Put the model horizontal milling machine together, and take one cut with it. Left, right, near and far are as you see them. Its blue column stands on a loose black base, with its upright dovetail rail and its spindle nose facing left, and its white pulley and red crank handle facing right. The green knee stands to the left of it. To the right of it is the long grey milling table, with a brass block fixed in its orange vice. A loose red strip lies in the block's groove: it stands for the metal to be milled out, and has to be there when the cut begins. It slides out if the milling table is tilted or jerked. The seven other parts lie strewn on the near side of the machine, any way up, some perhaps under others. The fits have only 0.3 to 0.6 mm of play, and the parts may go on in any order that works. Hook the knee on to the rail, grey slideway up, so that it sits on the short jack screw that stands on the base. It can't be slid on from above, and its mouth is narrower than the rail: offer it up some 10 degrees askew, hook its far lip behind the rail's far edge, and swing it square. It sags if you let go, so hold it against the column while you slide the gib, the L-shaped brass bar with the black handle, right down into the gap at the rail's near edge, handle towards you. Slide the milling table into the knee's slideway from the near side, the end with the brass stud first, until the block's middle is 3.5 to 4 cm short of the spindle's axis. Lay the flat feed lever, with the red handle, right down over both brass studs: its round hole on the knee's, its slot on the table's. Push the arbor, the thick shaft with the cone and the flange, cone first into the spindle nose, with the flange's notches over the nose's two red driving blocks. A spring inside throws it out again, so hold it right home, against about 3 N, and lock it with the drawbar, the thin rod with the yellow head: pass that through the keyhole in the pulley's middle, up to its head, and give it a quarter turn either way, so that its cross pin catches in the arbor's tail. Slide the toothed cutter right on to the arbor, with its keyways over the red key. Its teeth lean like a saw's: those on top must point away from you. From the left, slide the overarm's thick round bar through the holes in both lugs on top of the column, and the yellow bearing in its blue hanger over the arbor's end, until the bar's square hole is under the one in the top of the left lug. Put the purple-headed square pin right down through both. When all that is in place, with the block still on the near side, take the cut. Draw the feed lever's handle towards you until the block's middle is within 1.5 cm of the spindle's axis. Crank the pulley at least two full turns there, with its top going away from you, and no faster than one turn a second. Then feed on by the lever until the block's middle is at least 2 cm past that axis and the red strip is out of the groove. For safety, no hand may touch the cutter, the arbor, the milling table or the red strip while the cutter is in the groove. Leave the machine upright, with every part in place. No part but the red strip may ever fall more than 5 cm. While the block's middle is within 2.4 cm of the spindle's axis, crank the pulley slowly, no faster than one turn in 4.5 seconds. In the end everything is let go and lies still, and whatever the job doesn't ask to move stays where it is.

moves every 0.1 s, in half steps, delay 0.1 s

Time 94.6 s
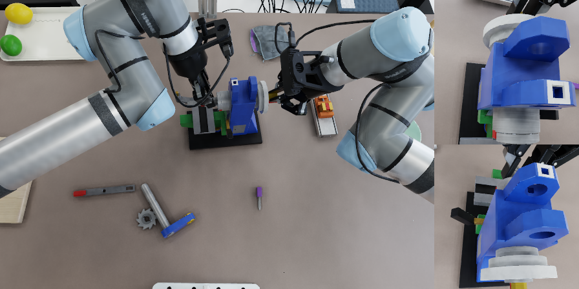C570 R536648336456588517490476597016 L500648331532592480511475404022

R498500498456498496490 L502500500514500501490
R498500498456498496490 L502500500514500501490
R498500498456500494490 L502500500514500501490
R498500498456500494490 L502500500514502501490
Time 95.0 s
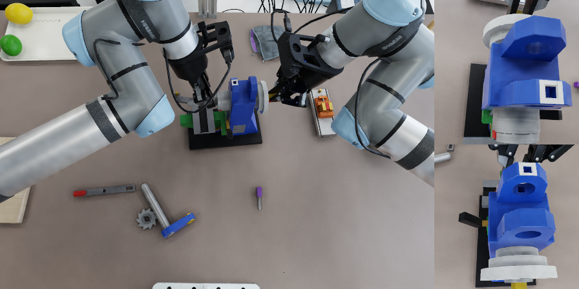C570 R536648336458591500490495599016 L500648331532594485511481403022

R498500498454500495490 L502500500514502501490
R498500498454500495490 L502500500514502501490
R498500498466500496490 L502500500512500499490
R498500498476500497490 L502500500508500500490
